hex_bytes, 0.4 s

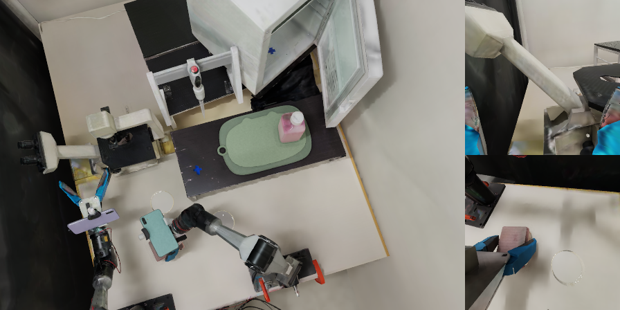R -269 1491 -35, -52 79 -31, -47 3 88, 97. L -518 1315 207, -31 -1 95, 94 12 31, 142. Camera 1534, 0 98 20, 100 0 0

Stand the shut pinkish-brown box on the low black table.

8097FB8007FE7F58027F2800800800800800800000
